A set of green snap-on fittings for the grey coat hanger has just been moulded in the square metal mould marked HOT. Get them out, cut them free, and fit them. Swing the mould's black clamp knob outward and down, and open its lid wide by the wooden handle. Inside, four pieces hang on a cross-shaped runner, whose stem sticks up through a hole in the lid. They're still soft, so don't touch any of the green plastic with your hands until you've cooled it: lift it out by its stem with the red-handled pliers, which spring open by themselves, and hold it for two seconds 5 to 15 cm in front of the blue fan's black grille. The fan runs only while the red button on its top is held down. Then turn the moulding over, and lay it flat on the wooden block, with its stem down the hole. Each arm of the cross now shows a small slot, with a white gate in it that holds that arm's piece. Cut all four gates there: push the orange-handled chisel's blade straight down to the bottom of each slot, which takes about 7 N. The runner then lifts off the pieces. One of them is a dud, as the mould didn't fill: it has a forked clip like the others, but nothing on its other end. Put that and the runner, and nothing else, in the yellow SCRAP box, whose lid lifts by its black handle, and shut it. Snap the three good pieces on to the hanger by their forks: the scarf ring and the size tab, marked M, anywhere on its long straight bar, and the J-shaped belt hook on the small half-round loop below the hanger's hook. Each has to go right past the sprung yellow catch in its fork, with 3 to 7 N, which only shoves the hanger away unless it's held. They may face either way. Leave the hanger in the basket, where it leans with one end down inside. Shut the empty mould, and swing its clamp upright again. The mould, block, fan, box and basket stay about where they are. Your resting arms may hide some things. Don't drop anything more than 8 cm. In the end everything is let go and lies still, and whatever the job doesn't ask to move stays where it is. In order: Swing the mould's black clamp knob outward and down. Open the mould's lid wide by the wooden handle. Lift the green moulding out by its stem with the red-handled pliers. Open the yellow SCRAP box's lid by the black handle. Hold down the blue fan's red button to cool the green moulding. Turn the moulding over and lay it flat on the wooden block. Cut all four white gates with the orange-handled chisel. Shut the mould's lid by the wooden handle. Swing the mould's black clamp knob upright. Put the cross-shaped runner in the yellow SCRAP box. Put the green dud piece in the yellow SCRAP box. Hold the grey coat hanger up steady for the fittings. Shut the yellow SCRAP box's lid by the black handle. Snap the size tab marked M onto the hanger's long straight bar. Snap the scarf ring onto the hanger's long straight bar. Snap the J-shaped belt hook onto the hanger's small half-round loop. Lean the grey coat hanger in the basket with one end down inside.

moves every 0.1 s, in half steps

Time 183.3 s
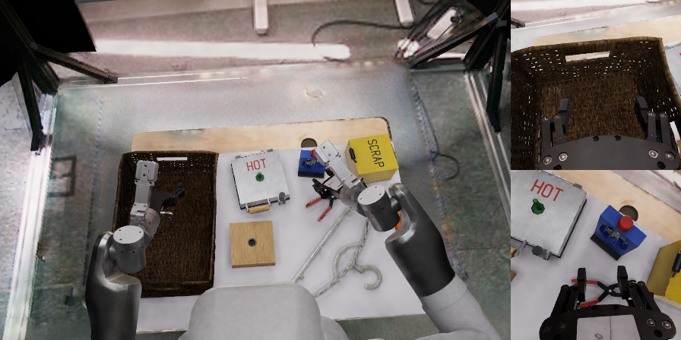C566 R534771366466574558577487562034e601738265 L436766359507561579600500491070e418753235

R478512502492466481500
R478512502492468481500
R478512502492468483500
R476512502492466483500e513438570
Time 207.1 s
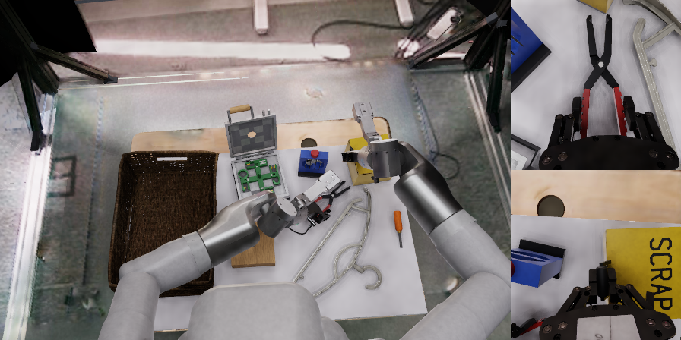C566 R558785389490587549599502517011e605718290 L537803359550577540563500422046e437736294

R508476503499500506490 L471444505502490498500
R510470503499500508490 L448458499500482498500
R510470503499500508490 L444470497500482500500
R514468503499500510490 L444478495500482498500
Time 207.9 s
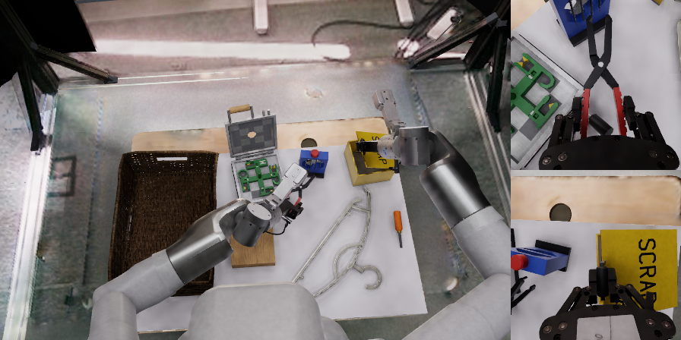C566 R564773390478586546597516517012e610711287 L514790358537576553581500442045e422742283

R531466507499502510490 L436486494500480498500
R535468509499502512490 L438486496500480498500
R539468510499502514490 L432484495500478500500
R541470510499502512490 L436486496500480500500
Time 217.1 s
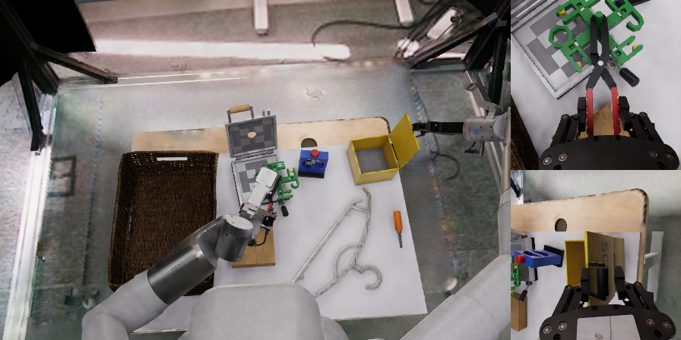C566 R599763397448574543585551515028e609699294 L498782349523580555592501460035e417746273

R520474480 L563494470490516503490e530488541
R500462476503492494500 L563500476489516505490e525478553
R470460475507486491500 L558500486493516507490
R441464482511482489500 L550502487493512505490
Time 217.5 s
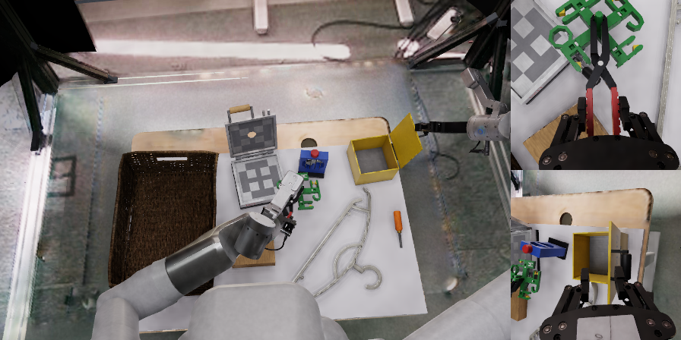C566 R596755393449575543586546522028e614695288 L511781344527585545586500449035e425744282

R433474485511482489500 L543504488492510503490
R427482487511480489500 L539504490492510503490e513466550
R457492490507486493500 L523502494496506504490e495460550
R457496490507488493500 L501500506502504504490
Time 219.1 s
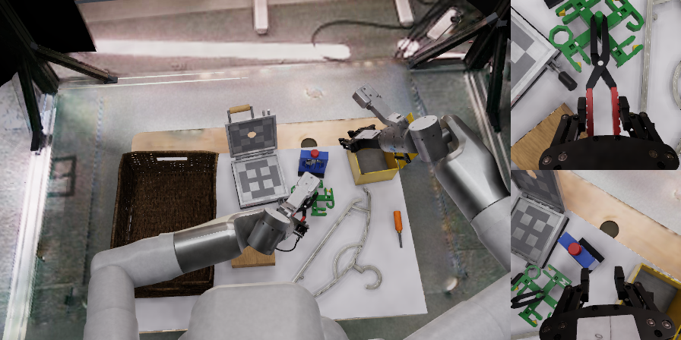C566 R549760388451576543574510567028e614697288 L518781341528587540583499444035e424730297

R459534486505488492500 L496500504
R469530489503492494500
R471528491505492494500
R467528489503490494500 Le495482512
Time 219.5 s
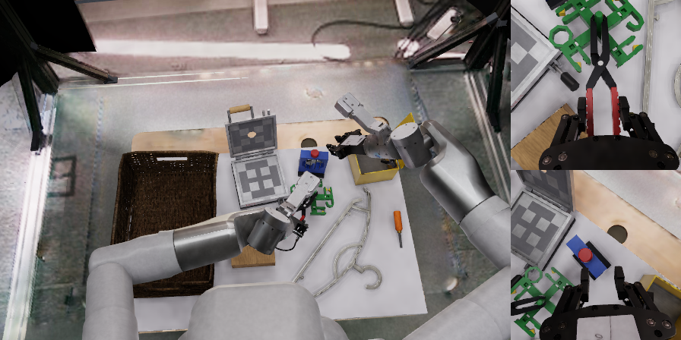C566 R542765387451576543570505571028e612699290 L518781342528587540583499444035e423728298

R475524490502492496500 Le494476516
R478520494502494496500 L496502504
R485520492 L496502502
R483516492500496498500
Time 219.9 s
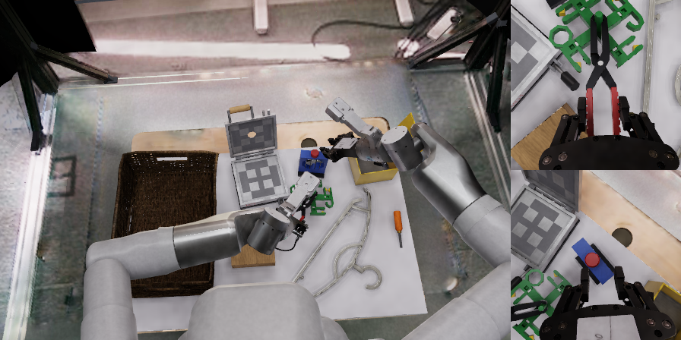C566 R539767386451576543568502574028e611701292 L518782342528587540583499444035e422725300

R485516492500494498500 Le497482512
R485516492500494496500 Le499478514
R487516493e494516501
R492512495e496514500
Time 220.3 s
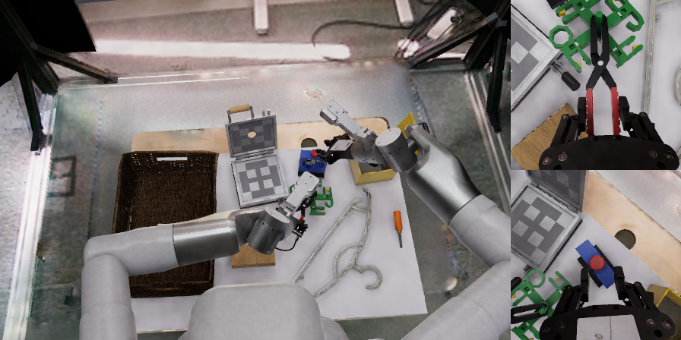C566 R536769386451576542566500575028e610702292 L518782342528587540583500444035e422723301

R495508493
R498506496
R498506496
R498506496
R498506496
R498506496
R498506496
R500504498
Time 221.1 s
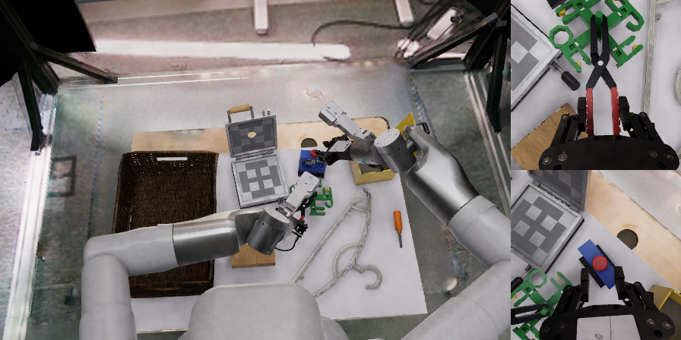C566 R536770386451576542566501575028e610703292 L517782342528587540583499444035e422723301

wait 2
R500502498500500500492
R500502498500500500492
R500500498500500500485
R500500498500500500486
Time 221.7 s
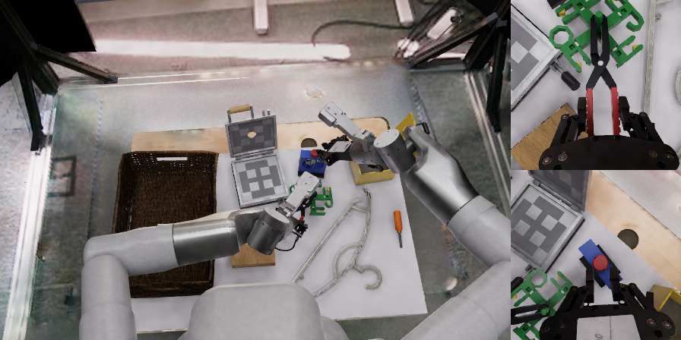C566 R536770385451576542565501576014e610703292 L517782342528587540583499444035e422723301

R500500500500500500489
R502500500500500500492
hold
hold
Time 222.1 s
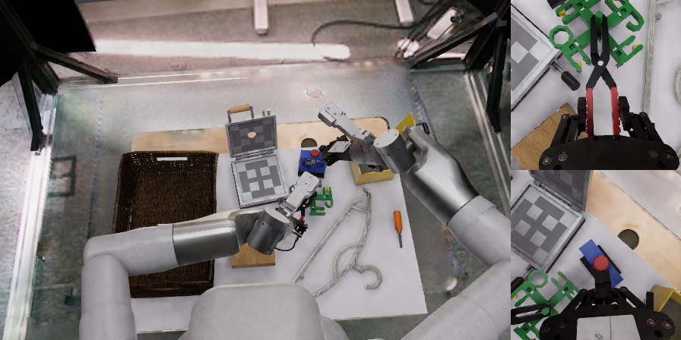C566 R536770385451576542565501576000e609703293 L517782342528587540583499444035e422723301

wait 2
R491516509
R482530516
R477530510
R483526506
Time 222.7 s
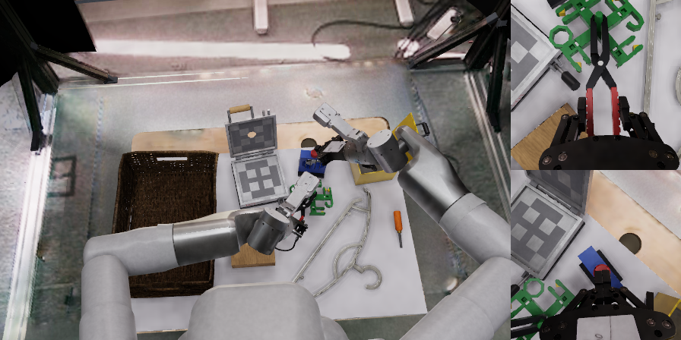C566 R533774387451576542565500576000e607705295 L517782342528587540583499444035e422723301

R489524509
R491522507
R494514503
R496514500
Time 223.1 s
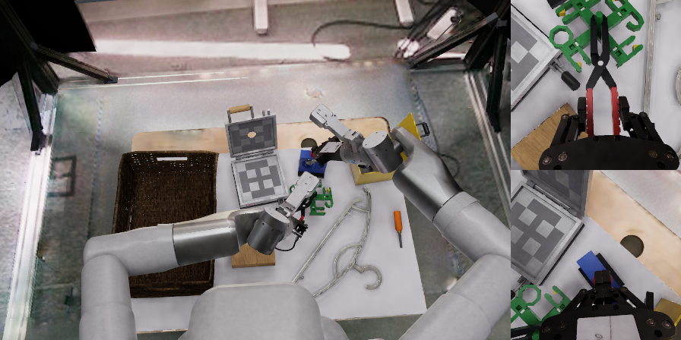C566 R531778389451576542565500576000e605706296 L517782342528587540583499444035e422723301

R498516500
R498514500
R498512500
R498514500
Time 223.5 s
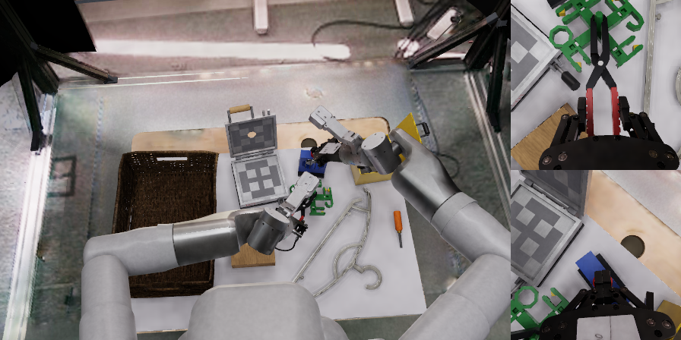C566 R531780389451576542565500576000e605707297 L517782342528587540583499444035e422723301

R500516498
R500512496
R500506496
R500506496
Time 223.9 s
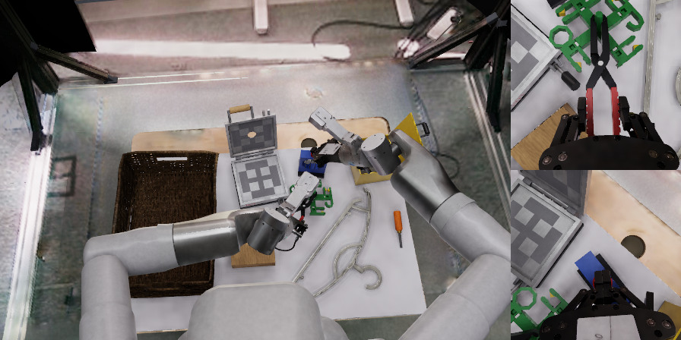C566 R531781389451576542565500576000e604708297 L517782342528587540583499444035e422723301

R500506496
R500506496
R500506496
R500506498
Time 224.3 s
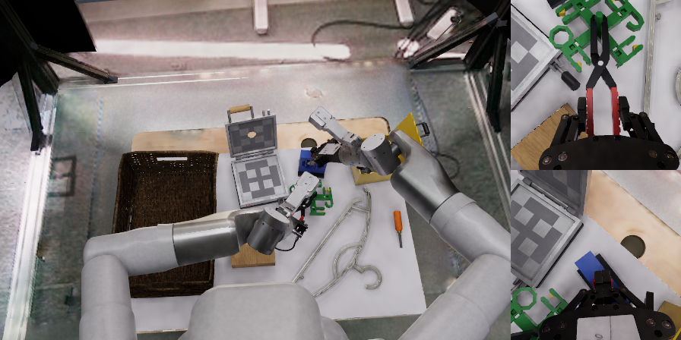C566 R531781389451576542565500576000e604708297 L517782342528587540583499444035e422723301

R500506498
R500506498
R500506496
R500506496
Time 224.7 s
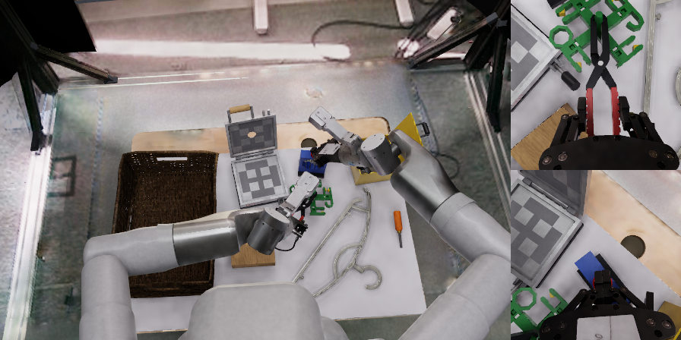C566 R531781389451576542565500576000e604708297 L517782342528587540583499444035e422723301

R500506498
R500506498
R500506496
R500506496
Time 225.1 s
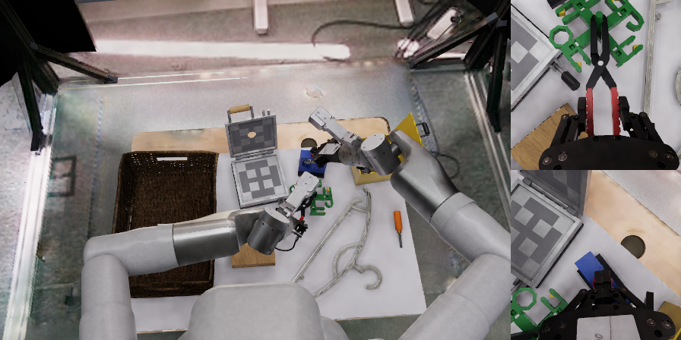C566 R531781389451576543565500576000e604708297 L517782342528587540583499444035e422723301

R500506496
R500506496
R500506498
R500506498
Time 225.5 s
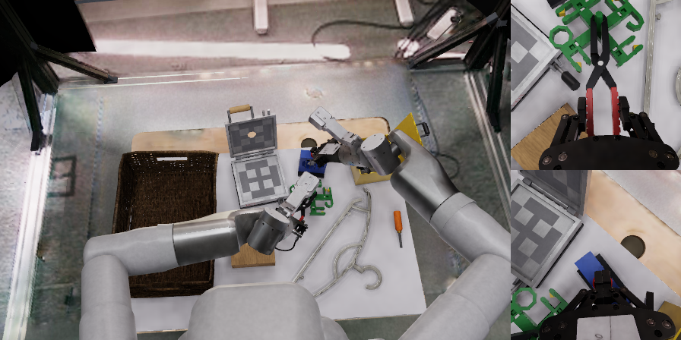C566 R531781389451576543566500576000e604708297 L517782342528587540583499444035e422723301

R500506496
R500506496
R500506496
R500506496
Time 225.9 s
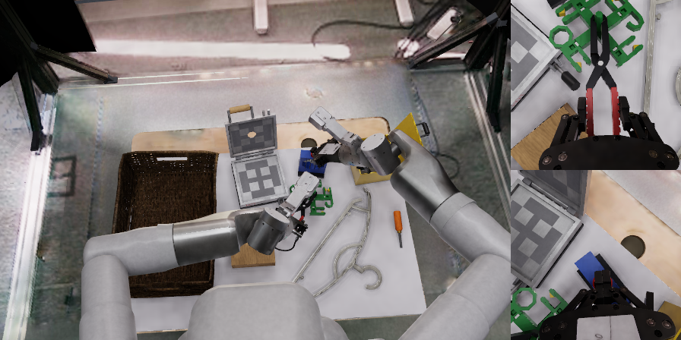C566 R531781389451576543566500576000e604708297 L517782342528587540583499444035e422723301

R500506496
R500506496
R500506496
R500506496
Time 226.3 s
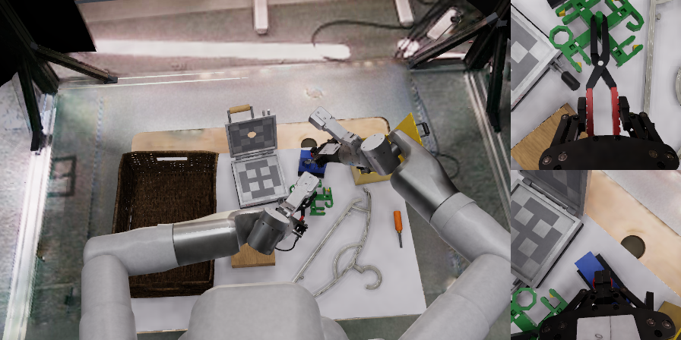C566 R531781389451576543566500576000e604708297 L517782342528587540583499444035e422723301

R500506496
R500506496
R500506496
R500506496
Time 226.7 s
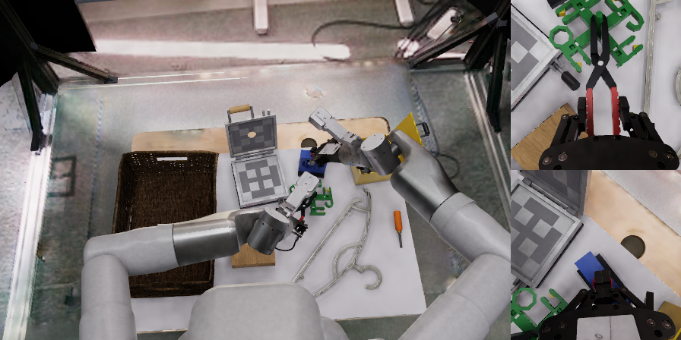C566 R531781389451576543566500576000e604708297 L517782342528587540583499444035e422723301

R500506496
R500506496
R500506496
R500506496
R500506496
R500506496
R500506496
R500506496
R500506496
R500506496
R500506496
R500506496
R500506496
R500506496
R500506496
R500506496
R500506496
R500506496
R500506496
R500506496
R500506496
R500506496
R500506496
R500506496
R500506496
R500506496
R500506496
R500506496
R500506496
R500506496
R500506496
R500506496
R500506496
R500506496
R500506496
R500506496
R500506496
R500506496
R500506496
R500506496
R500506496
R500506496
R500506496
R501476492502498500530 L489488491493496487490
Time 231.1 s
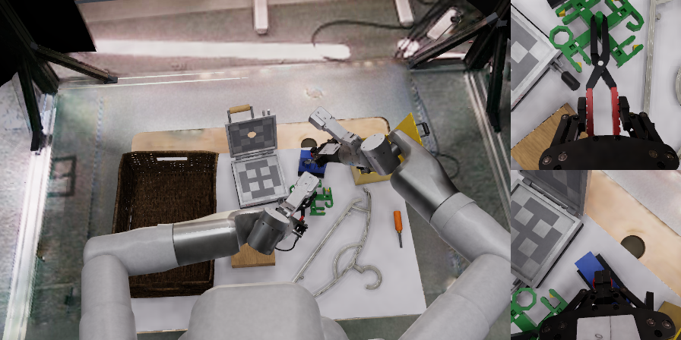C566 R531780389451576542565500576003e605707296 L517781341529587539583497444035e421722301

R501446488504496500530 L478474480484494474490
R503450494504498500523 L477480488488496483490
R500452480512494505506 L479484490489496485490
R494452455519488508500 L484480482486498479490
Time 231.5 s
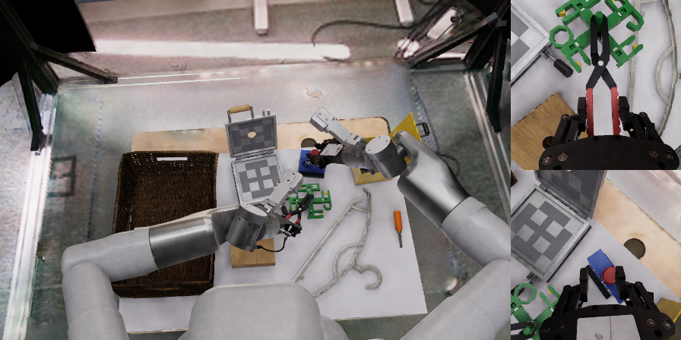C566 R531773386449574543563498578030e608705293 L514778338539586532583483447035e412722297

R500458454522488506500 L475480486488496479490
R501460450522486506500 L475480486486494479490
R499456444523484508500 L476478482484494476490
R501462448520488506500 L477480488488496481490
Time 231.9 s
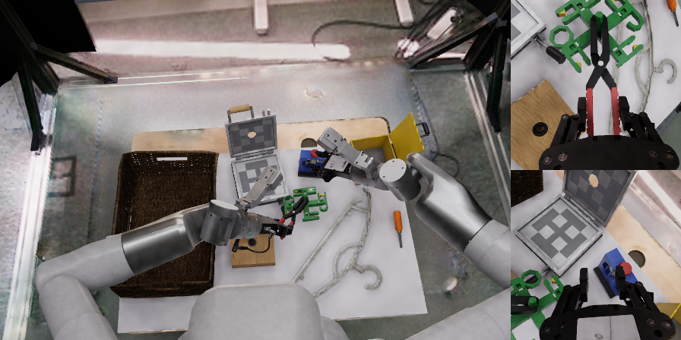C566 R530764375440563549555488583030e617701282 L510773335552581525580464452035e402721291

R501464446518488506500 L477480486486496481490
R497458443521484508500 L478478480484496476490
R501464448520486506500 L475482486488496481490
R501466446520486506500 L475482484486496481490
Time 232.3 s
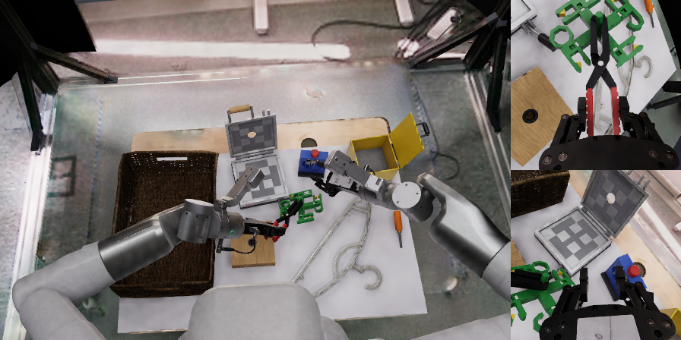C566 R530756363432552551546477586030e622696270 L505768331565574518573446459035e393720282

R498460441523486508500 L476476482484496476490
R501468452520488506500 L475482486488494481490
R497468449519486508500 L475482484486494479490
R493462443523482510500 L474476477480496474490
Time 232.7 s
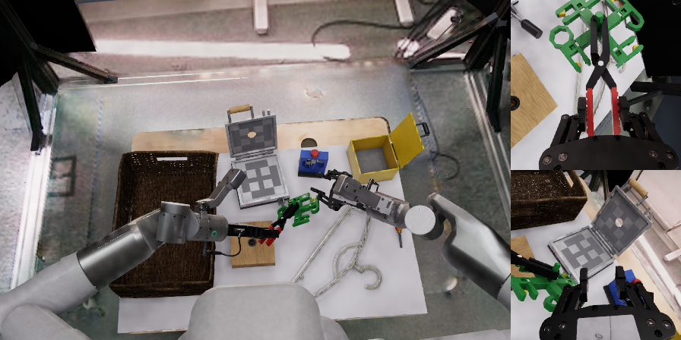C566 R529750354425541551540467586030e624691262 L502764327575565513565432466035e387718275

R498476458516488506500 L475486488486496483490
R494476459517488508500 L475482488486494481490
R485466446527482513500 L472472477483494472490
R484474442527480515500 L464474476479494470490
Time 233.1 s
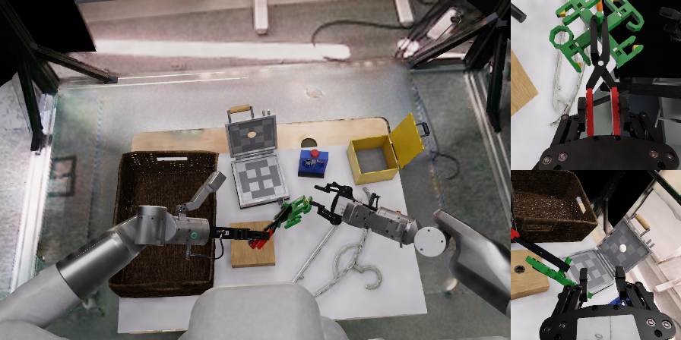C566 R526743342415525546531453583030e625688257 L496757323587549508550416478035e380715266

R481480448525480514500 L464474476477494470490
R476488455525478516500 L464474478479494470490
R472492461525478516500 L464474476479494470490
R467500469524478518500 L464474476477494470490
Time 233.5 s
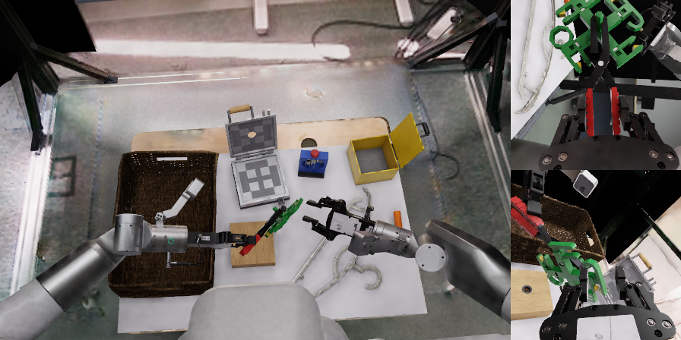C566 R521740332407507535525441577030e625691260 L490750318596529505529405493035e376712258

R463504472524478520500 L464474476477494470490e488492459
R460510476522478520500 L464474476479494470490e490492461
R458510478522478520500 L466472477477494470490
R475506490511486511500e486548521 L479488486486496483490
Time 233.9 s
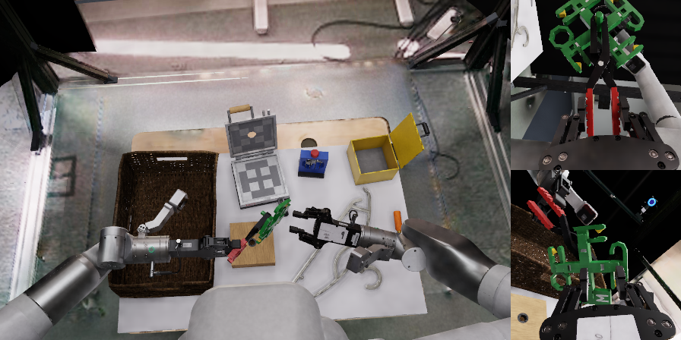C566 R514741327403490521522433571030e622700268 L484744314599510505509401507035e374710251

R479504492509488511500e485546513 L481490488489496485490
R479500490515488513500 L479480484486496481490
R473504487515486513500 L477486486486496483490
R486500499509492509500 L487494491491498489490
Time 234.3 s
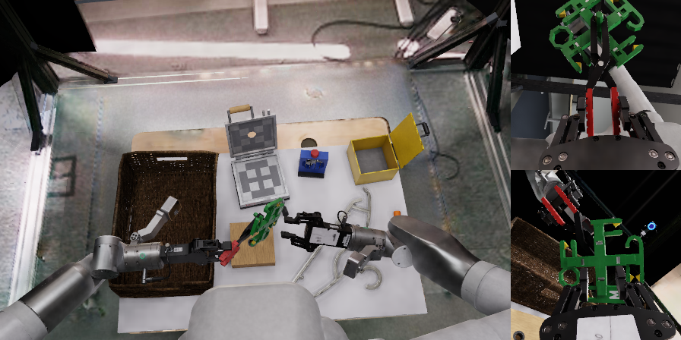C566 R509742324402481511521429567030e618709272 L480740311600498508497401515035e374708248

R496500504 L491496491493498491490
R500496504 L491492491493498489490
R500496502 L489494489491500489490
R500496502 L489494491491500491490
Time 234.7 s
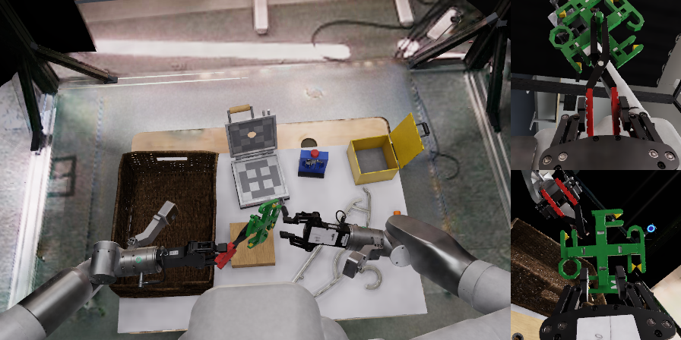C566 R509743324402480510521428567030e618711273 L478739309599491509489403520035e373707247

R500494502 L491494493493498491490
R500494502 L491492493493498491490
R500496502 L493496491495498493490
R500496502 L494498495
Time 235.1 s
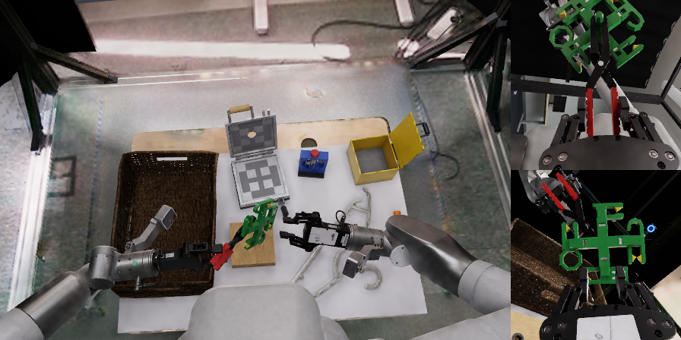C566 R509743324402480510521428567030e618711273 L477737309599486511484404523035e373707246

R500494502
R500494502
R500494502
R500494502
R500494502
R500496502
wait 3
R484494502500502498500
R470490503
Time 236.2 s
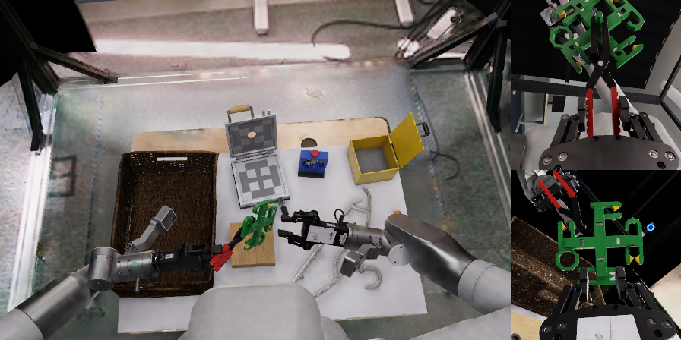C566 R508743325402481511521428566030e618710273 L476737308598486511484404524035e373706246

R468486499498500498500
R472490499
R478492500
R482496500
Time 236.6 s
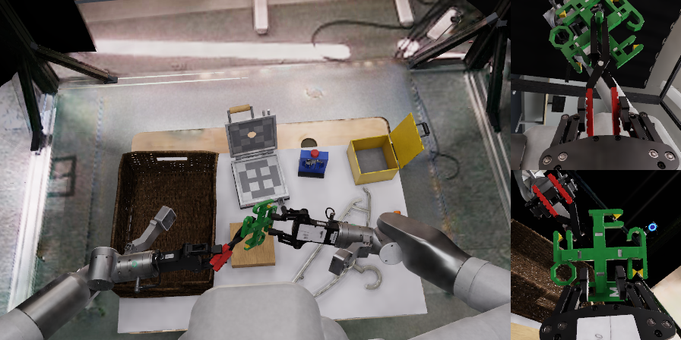C566 R502740325402482511520428566030e617711274 L476737308598486511484404524035e373706246

R488498501
R488498501
R486498501
R484496498
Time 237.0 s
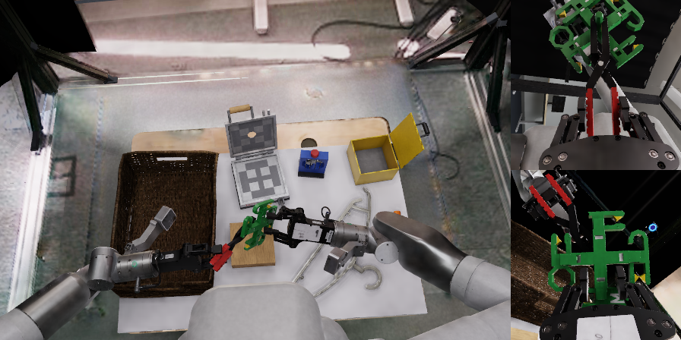C566 R499740326402482511521428566030e616712275 L476737308598486511484404524035e373706246

R486498499
R492498499
hold
hold
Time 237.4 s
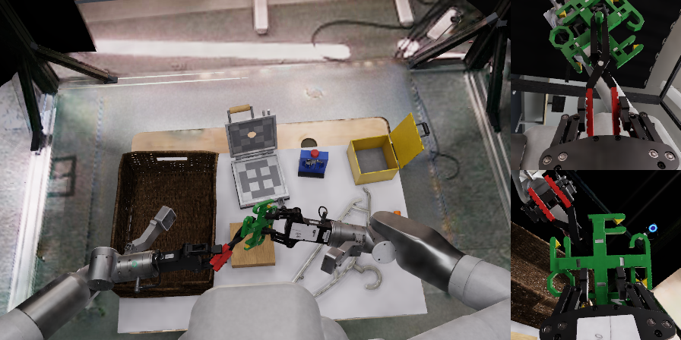C566 R498740326402482511521428566030e616712276 L476737308598486511484404524035e373706246

hold
hold
R498500500500500500470
R500500500500500500470
R500500500500500500482
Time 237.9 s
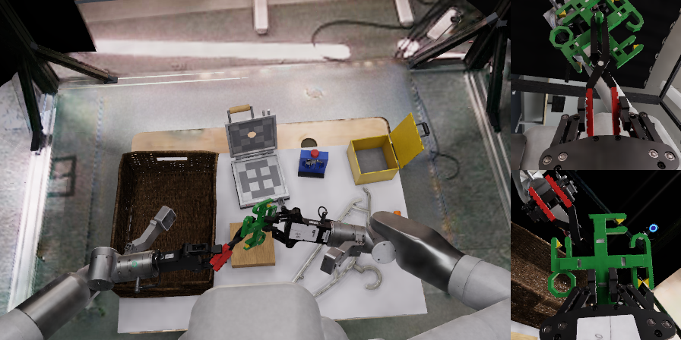C566 R498740325402482511520428566013e616712276 L476737308598486511484404524035e373706246

R500500500500500500488
R500500500500500500488
R500500500500500500488
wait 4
L500502500500500500514
L500502500500500500509
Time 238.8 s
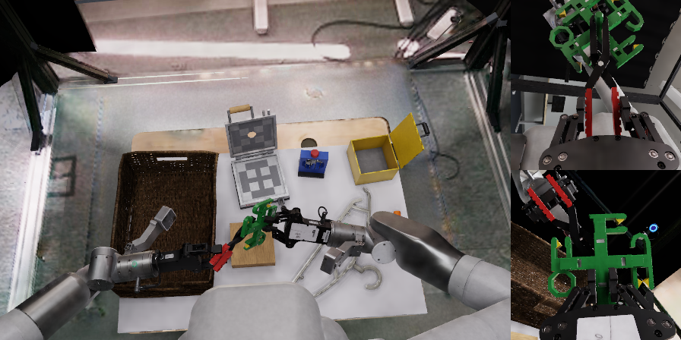C566 R498740325402482511520428567013e616712276 L476737308598486511484404524041e373706246

L500500500500500500505
hold
hold
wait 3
R511496493 L491500487
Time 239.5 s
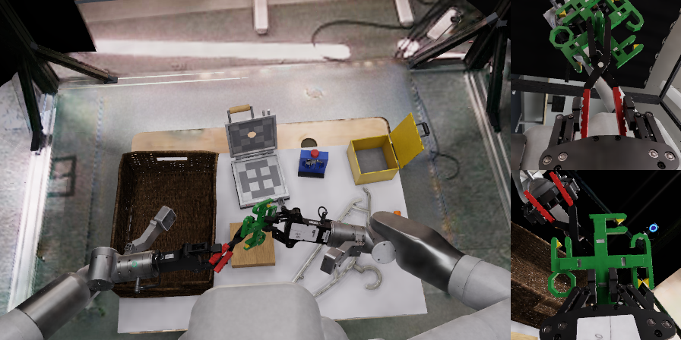C566 R498740325402482511520428567013e616712276 L476737308598486511483404524045e373706245

R519492486 L484498478
R519494486 L484500480
R515498489 L485500487
R513498491 L485500490
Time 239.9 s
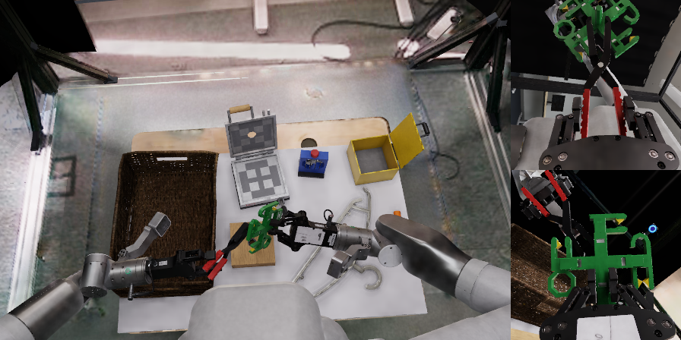C566 R501738323402482511520428567013e617710274 L473737304598486511483404524045e372703243

R511498493 L485502492
R509496493 L484502494
R511496493 L484502494
R511498493 L484502494
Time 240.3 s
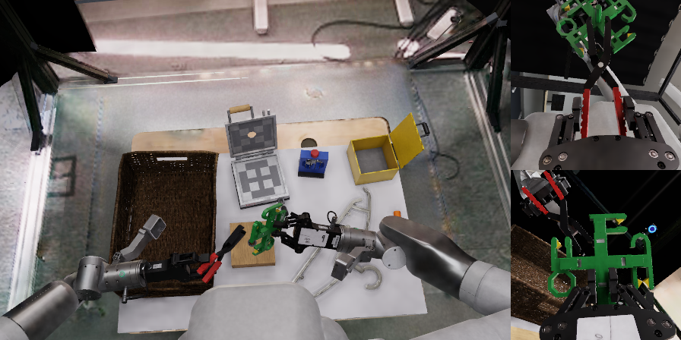C566 R503738322402482511520428567013e618708272 L471737303598485511483404524045e371700242

R509500495 L488502497
R504500496 L494504499
hold
hold
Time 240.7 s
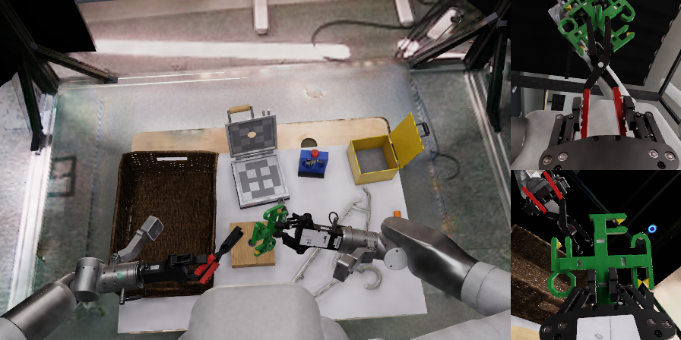C566 R503738321402482511520428567013e619708271 L469737302598486511484404524045e371699242

hold
hold
R496514502488508495490 L491504507511502511477
R491530505477518488490 L485506515522506522477
R490538503471520487490 L482504522530506527484
